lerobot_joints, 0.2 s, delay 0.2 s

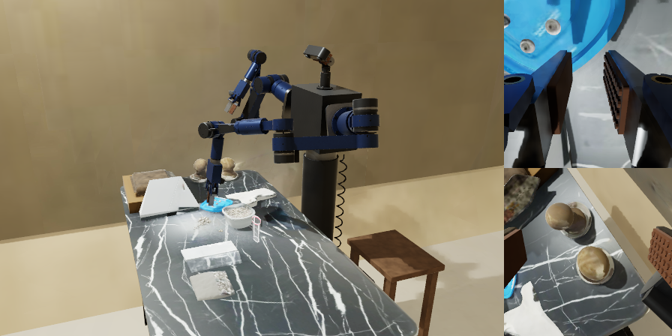R joints -86 72 149 -99 147 46, 233 -503 325, 55 1 -83, -51 -78 -35, 74. L joints -4 102 -33 85 -72 -62, 462 -38 52, 15 -3 -99, -3 100 -3, 21. Camera 894 1678 847, -32 -88 -34, -94 34 0
{"right_j1.pos": -85.8, "right_j2.pos": 72.1, "right_j3.pos": 148.6, "right_j4.pos": -98.7, "right_j5.pos": 146.9, "right_j6.pos": 45.7, "right_grip.pos": 99, "left_j1.pos": -3.8, "left_j2.pos": 102.2, "left_j3.pos": -33.2, "left_j4.pos": 85.0, "left_j5.pos": -72.0, "left_j6.pos": -62.4, "left_grip.pos": 27}

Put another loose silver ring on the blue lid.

{"right_j1.pos": -85.8, "right_j2.pos": 72.1, "right_j3.pos": 148.6, "right_j4.pos": -98.7, "right_j5.pos": 146.9, "right_j6.pos": 45.7, "right_grip.pos": 99, "left_j1.pos": -0.8, "left_j2.pos": 91.1, "left_j3.pos": -31.8, "left_j4.pos": 81.3, "left_j5.pos": -75.0, "left_j6.pos": -48.8, "left_grip.pos": 29}
